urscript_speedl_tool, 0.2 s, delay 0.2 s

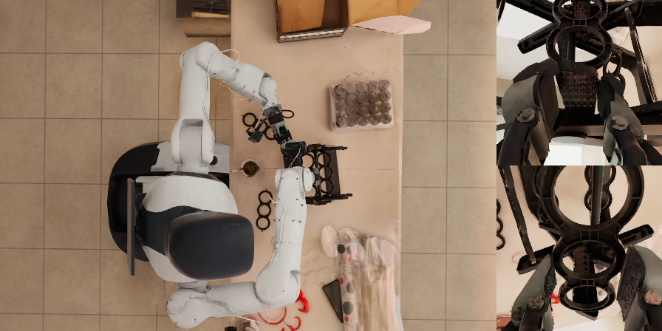R 171 1687 -36, 27 96 4, 96 -27 9, 53. L 108 1797 56, 35 7 -93, -26 96 -2, 29. Camera 2010, -2 100 0, 100 2 0

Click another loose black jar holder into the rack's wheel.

speedl(in_tool([0.000, 0.004, 0.027, -0.01, 0.01, -0.05]), a=5) # right
rq_move(228) # right
speedl(in_tool([0.000, 0.000, 0.000, 0.00, 0.00, 0.00]), a=5) # left
rq_move(215) # left
